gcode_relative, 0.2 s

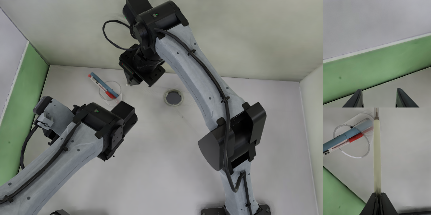R 370 40 195, -4 42 -91, -65 -70 -29, 4. L 265 243 226, 48 84 -25, 87 -49 -1, 30. Camera 63 -19 765, 37 -2 -93, -7 -100 0

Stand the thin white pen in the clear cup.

T1 G91 G1 X0.2 Y5.3 Z1.7 A0.8 B0.2 C-0.2 S0.0
T2 G91 G1 X0.0 Y0.0 Z0.0 A0.0 B0.0 C0.0 S30.3
